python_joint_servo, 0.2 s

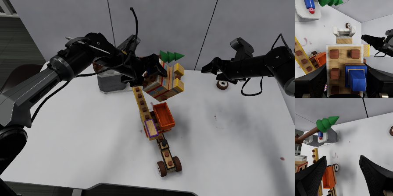R joints 3 110 -93 39 54 -14, 477 -188 220, 44 54 -72, 11 -83 -55, 70. L joints -24 105 -96 -41 55 -14, 394 7 265, 24 -70 -67, 1 -69 72, 63. Camera 13 -10 697, 57 6 -82, 11 -99 0
right.servo_j([0.045, 1.923, -1.628, 0.680, 0.945, -0.247])
right.gripper.move(0.070)
left.servo_j([-0.412, 1.828, -1.668, -0.718, 0.964, -0.248])
left.gripper.move(0.063)

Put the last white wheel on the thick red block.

right.servo_j([0.011, 2.002, -1.647, 0.643, 0.855, -0.382])
left.servo_j([-0.397, 1.827, -1.689, -0.777, 0.934, -0.250])
left.gripper.move(0.022)
